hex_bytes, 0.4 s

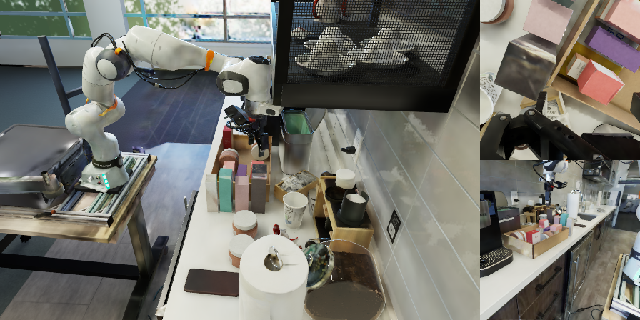R 60 633 1015, 0 100 1, -38 -1 92, 87. Camera 862, 0 55 83, 100 0 0

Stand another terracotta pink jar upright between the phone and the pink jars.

6F3A1886C80E8028F6000
